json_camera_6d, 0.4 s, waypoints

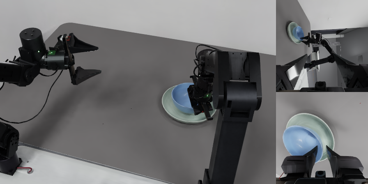R 195 60 1057, -7 58 81, 19 81 -56, 27. L -126 -94 919, 100 0 -1, -1 -70 -72, 84. Camera 803, 0 -74 -67
{"right": {"position": [0.195, 0.060, 1.057], "rotation": [0.980, -0.115, 0.162, 0.187, 0.809, -0.557], "gripper": 0.027}, "left": {"position": [-0.126, -0.094, 0.919], "rotation": [0.009, -0.716, 0.698, -0.008, -0.698, -0.716], "gripper": 0.084}}

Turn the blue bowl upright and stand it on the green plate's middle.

{"right": {"position": [0.197, 0.048, 1.035], "rotation": [0.980, -0.113, 0.163, 0.187, 0.803, -0.566], "gripper": 0.028}, "left": {"position": [-0.125, -0.094, 0.919], "rotation": [0.008, -0.716, 0.698, -0.008, -0.698, -0.716], "gripper": 0.084}}
